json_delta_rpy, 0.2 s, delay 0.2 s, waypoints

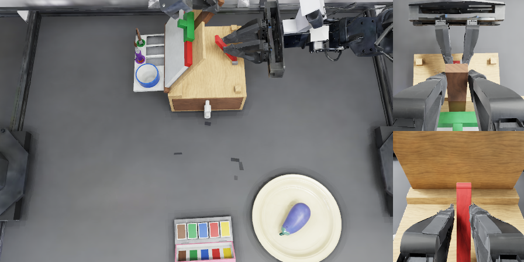R 230 -51 146, 1 100 -10, 100 -1 -1, 14. L 230 -18 270, 0 -64 -77, -100 0 1, 20. Camera -116 8 679, 30 1 -95, -1 -100 -1

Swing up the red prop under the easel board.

{"right": {"position": {"x": 1.7, "y": -0.2, "z": 1.0}, "rotation": {"roll": 1.5, "pitch": 0.1, "yaw": -0.2}, "grip": 0.20}, "left": {"position": {"x": 0.5, "y": -0.1, "z": -2.8}, "rotation": {"roll": 0.7, "pitch": -0.2, "yaw": -0.2}, "grip": 0.25}}
